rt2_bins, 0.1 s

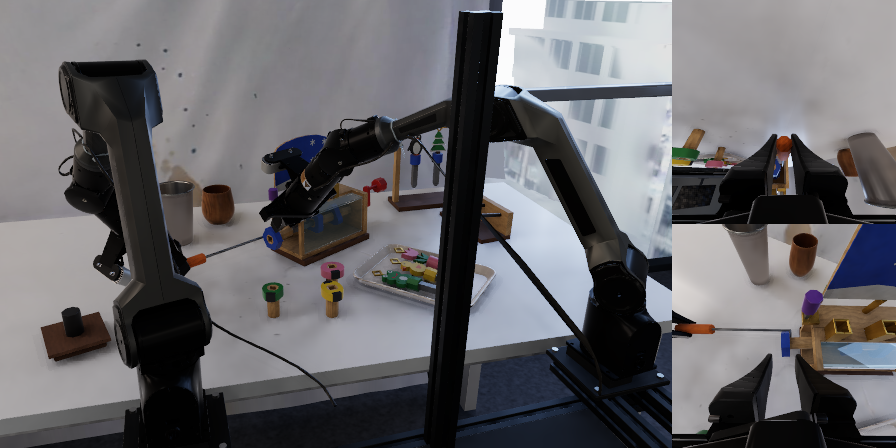R 408 107 106, 56 35 -75, 53 -85 0, 28. L 363 306 56, 32 -48 -82, 84 53 2, 18. Camera -578 232 528, 90 -20 -40, -22 -98 0

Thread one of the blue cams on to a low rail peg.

0 128 128 128 128 128 128 183 128 128 128 128 128 128 255
